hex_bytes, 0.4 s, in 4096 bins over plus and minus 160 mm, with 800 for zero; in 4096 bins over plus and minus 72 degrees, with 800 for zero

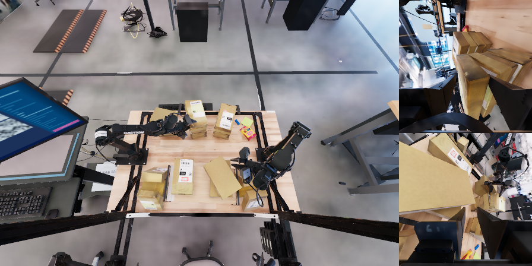R 171 763 191, -74 58 34, -19 -66 73, 21. L -49 824 453, 80 45 40, -45 89 -9, 58. Camera 1051, -1 90 43, 100 1 0

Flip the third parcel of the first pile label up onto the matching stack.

B6D3966128E7916777FFF7EA84278974080A82935E
